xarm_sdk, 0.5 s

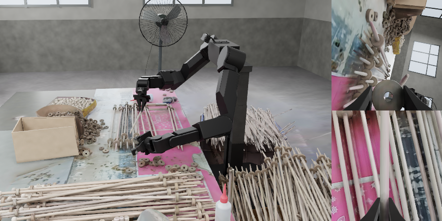R 474 -51 121, 11 53 -84, 98 -18 1, 9. L 506 361 108, 61 -76 -23, 26 -9 96, 33. Camera 508 1850 811, -9 -93 -34, -100 10 0
right.set_servo_cartesian([474.4, -51.2, 120.5, 179.2, -32.9, 80.3])
right.set_gripper_position(76)
left.set_servo_cartesian([506.3, 361.4, 107.8, 103.5, 8.0, 40.9])
left.set_gripper_position(284)

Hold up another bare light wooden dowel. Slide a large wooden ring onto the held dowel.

right.set_servo_cartesian([474.3, -51.0, 120.9, 179.2, -33.0, 80.4])
right.set_gripper_position(0)
left.set_servo_cartesian([541.2, 354.7, 126.7, 103.5, 7.7, 40.1])
left.set_gripper_position(0)
